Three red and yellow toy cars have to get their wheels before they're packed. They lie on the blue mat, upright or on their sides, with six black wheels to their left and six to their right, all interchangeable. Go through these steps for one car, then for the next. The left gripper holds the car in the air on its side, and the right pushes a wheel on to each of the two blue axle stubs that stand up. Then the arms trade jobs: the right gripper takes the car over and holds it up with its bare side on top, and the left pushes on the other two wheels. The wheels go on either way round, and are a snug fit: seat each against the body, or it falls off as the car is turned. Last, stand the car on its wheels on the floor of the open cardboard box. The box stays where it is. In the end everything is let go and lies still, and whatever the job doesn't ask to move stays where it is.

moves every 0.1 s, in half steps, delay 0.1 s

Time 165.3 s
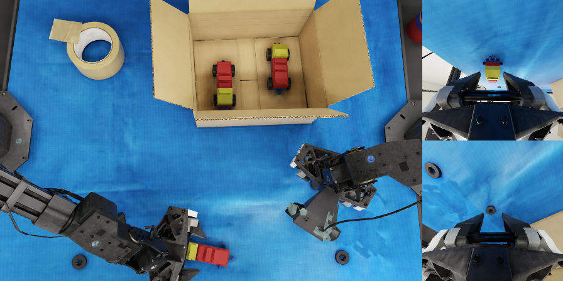C577 R557693273500600500417500555044 L498692238551585489520501598055

R505522497
R506514497
R505512497
R505512497
R505512497
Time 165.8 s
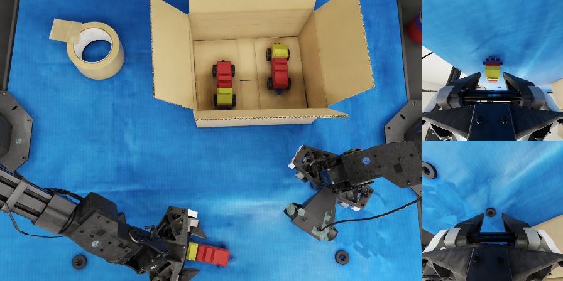C577 R558695273501600500417501555044 L498692238551585489520501598055

R503508496
R502506498
hold
hold
hold
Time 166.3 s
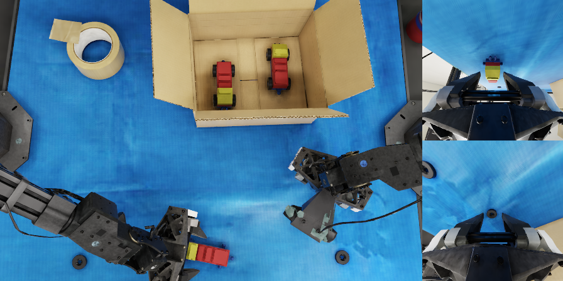C577 R558696273502600500416501555044 L498692238551585489520501598055

hold
R500500500500500500472 L500500502500500500462
R500500500500498500472 L500500502500500500462
R498498500500500500484 L498500500502502500475
R500500500500500500490 L500500500500500500487
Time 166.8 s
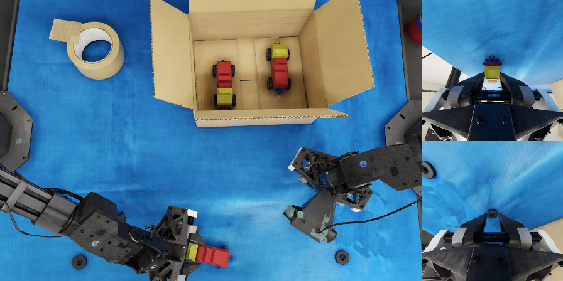C577 R558696273502600501416501555027 L498692238551585489520501598031

R500500500500500500490 L500500500500500500487
R498498500500498500490 L500500500500500500487
R500470500 L500470500
R500442500500500502490 L500440500
R491392495497504504490 L504402503477486493490
R483358494497508506490 L512372502452470485490
R474342486500522500490 L515388510434458481490
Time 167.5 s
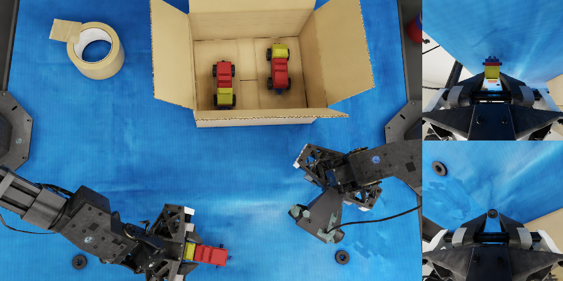C577 R558678272503600501418502558027 L497678239554582482510516598031

R464338481500534498490 L512420516426452480490
R444364470503556494490 L512444518422448477490
R426388462505574493490 L510454517423446475490
R415428456507584495490 L509460519425444474490
R411456454506586497490 L509464521427444474490
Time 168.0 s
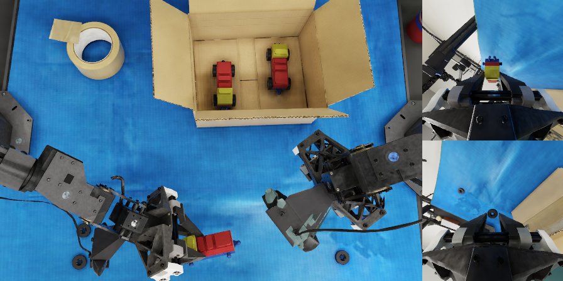C577 R544655266510599503459502591027 L499670243576557468481566573031

R409472453508586501490 L511462526427442470490
R409474453508588503490 L509460523428442466490
R411474456507588505490 L507466521433442461490
R411472456505586507490 L503474521437442459490
R411472456505586509490 L503478521449448459490
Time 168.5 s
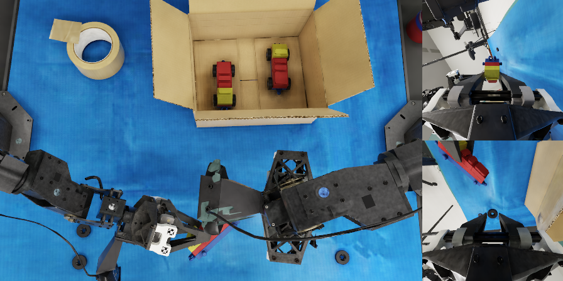C577 R525652256512599503530494595027 L501663249597520486483597520031

R411472456503588510490 L501480520459456460490
R413470456502586512490 L500486514472468468490
R413470458502586514490 L503484508479476475490
R423474461500576514490 L504486499488488484490
R430478466498566516490 L503488494493496491490
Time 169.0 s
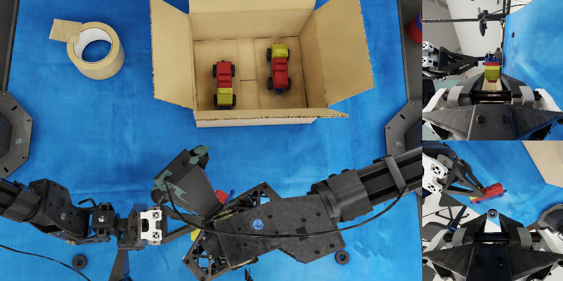C577 R508650248507600501580494560027 L501661253600502505498600502031

R449490475496540514490 L503492492495500495490
R464502483497520510490 L501492490497500495490
R479498491499508506490 L501492490
R489486494499504506490 L503490490
R494478497499502506490 L501492490
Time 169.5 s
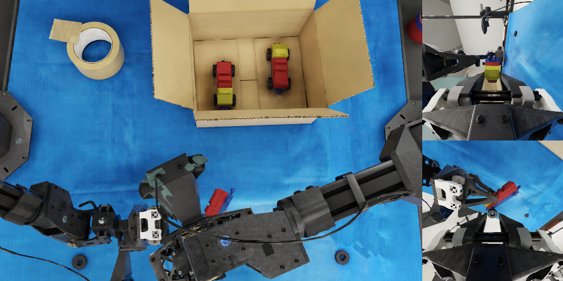C577 R501653244505600500590496544027 L501660253600500505500600501031

R496478499499500506490 L501496494
R496478501499500506490
R496478501499500506490
R498482502
R500484502
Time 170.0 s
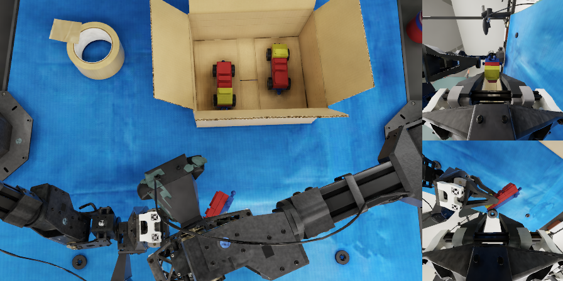C577 R501652244503600500590497544027 L501660252600500505500600501031

R500486502
R500486500
R500488500
R500492500
R500496500
hold
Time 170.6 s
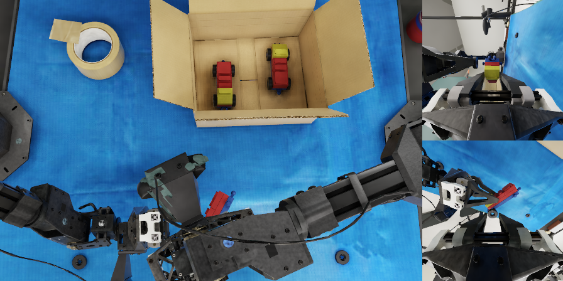C577 R501651244502600499590498544027 L501660252600500505500600501031

hold
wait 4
R501506504
R503510506
R505516509
R505518509
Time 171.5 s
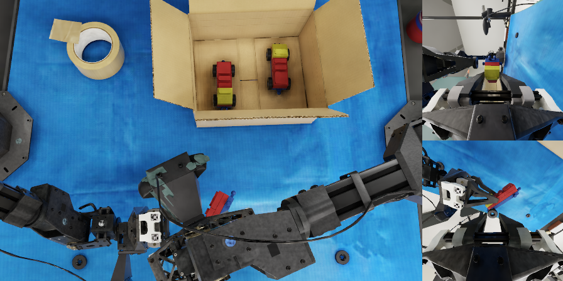C577 R501652245502600499590499544027 L501660252600499505500600501031

R503512508
R501508506
R501504508
R501504508
R501506508
R499506506
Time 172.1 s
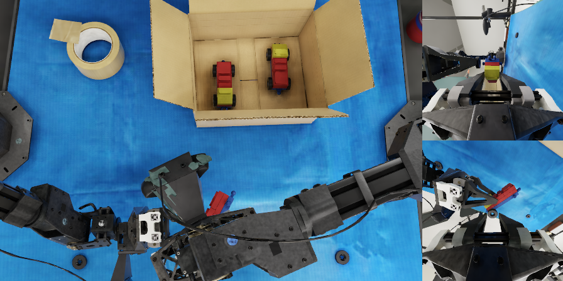C577 R501652245502600499590499544027 L501660252600499505500600501031

R499504504
R499504504
R499504504
R499502504
R499502504
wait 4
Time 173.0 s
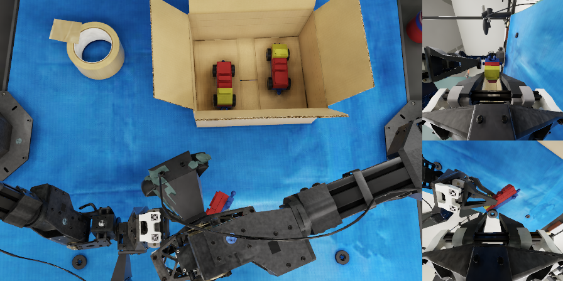C577 R501653245502600499590499544027 L501660252600499505500600501031

hold
R498502502
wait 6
R500508500
R500514500
R502512500
R502512500
R502512500
R502508500
R502508500
